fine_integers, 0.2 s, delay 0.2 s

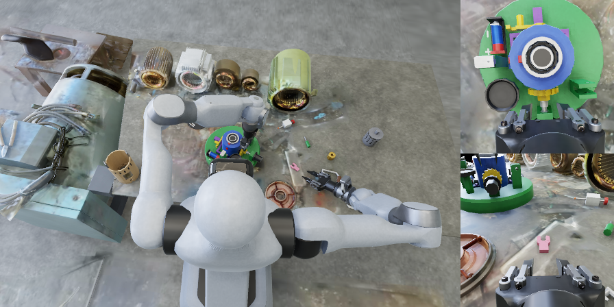R 387 -374 24, 61 61 -51, 71 -71 0, 38. L 474 -75 131, 1 1 -100, 86 -52 0, 42. Camera -170 2 1291, 46 0 -89, 2 -100 1
38695,-37423,2358,-22504,-9337,-12881,3850,47411,-7483,13113,-27298,-15427,-164,4162

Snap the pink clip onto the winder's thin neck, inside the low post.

39383,-36700,2400,-22463,-9377,-12914,3960,47436,-7506,13132,-27288,-15427,-167,4212
